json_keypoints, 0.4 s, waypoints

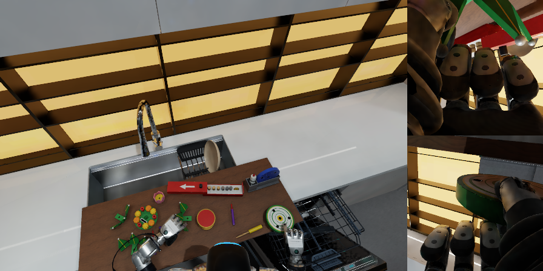R 213 -290 47, 85 13 -51, -50 -6 -86, 23, tips 14 -91 143, 10 -124 143, 12 -90 92, 28 -90 92, 44 -95 87. L 215 170 61, 37 -25 -89, 57 -70 43, 4, tips -4 105 130, -7 119 129, 0 97 84, 14 99 85, 28 102 82. Camera -56 61 1038, 63 1 -78, 1 -100 -1
{"right": {"points": [110.7, -305.8, 107.7, 223.8, -288.5, 65.4, 201.9, -291.1, 28.1], "thumb": [13.6, -90.5, 142.5], "index": [10.0, -124.5, 142.5], "middle": [11.7, -90.4, 92.2], "ring": [28.1, -90.2, 92.3], "little": [43.8, -94.5, 87.3]}, "left": {"points": [170.6, 200.2, 168.1, 221.9, 161.7, 66.0, 208.4, 178.4, 55.7], "thumb": [-4.2, 104.6, 129.5], "index": [-7.0, 119.3, 129.5], "middle": [0.2, 97.0, 84.1], "ring": [13.6, 98.6, 84.7], "little": [28.4, 101.7, 81.8]}}

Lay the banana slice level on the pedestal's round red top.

{"right": {"points": [107.7, -306.6, 115.0, 218.0, -290.2, 69.6, 209.1, -291.4, 51.8]}, "left": {"points": [170.5, 200.4, 168.1, 220.8, 163.0, 65.3, 209.5, 177.0, 56.6], "thumb": [-4.5, 103.7, 130.1], "index": [-7.0, 119.2, 129.4]}}
